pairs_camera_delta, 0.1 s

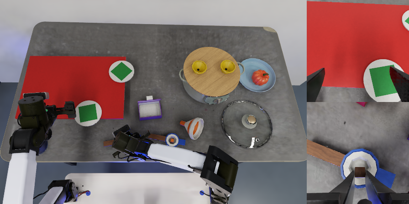R -105 165 942, -28 -2 96, 84 -49 23, 13. L -348 9 797, -7 -38 92, 100 -6 5, 87. Camera 993, 3 -38 -92

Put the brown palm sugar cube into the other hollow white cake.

R: position x=+0 y=+2 z=+8 rotation rx=+0.0 ry=-0.2 rz=-0.3 grip=-13 | L: position x=+0 y=+0 z=+0 rotation rx=+0.1 ry=+0.0 rz=+0.1 grip=+1
